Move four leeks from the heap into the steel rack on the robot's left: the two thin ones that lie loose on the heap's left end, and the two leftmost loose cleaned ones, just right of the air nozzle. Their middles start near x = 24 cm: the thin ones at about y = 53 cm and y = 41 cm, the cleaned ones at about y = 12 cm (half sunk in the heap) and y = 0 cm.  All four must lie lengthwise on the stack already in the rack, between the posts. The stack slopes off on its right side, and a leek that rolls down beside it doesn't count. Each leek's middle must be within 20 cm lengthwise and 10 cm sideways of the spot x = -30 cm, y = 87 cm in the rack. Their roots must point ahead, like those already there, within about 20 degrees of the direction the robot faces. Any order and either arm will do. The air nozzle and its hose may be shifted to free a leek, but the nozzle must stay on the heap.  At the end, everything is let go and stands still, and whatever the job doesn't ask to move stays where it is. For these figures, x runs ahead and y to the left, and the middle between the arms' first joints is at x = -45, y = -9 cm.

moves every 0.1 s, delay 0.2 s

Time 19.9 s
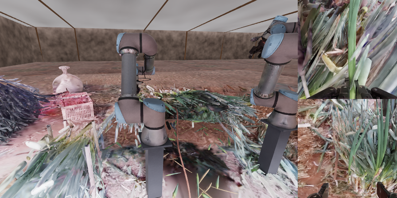C518 R720516577489587548403502475088 L463610593498600498426497433011

L474425460499502500490
L466430445498504500490
L456448425498506500490
L449467410497507500490
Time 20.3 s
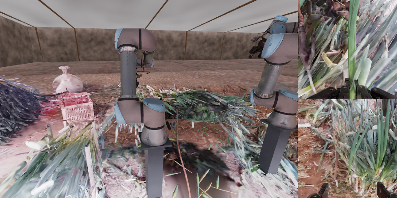C518 R720516577489587548403502475088 L460593589498600498425497433011

L444482400497508499490
L441493394497508499490
L440499391497508499490
L440502390497508499490
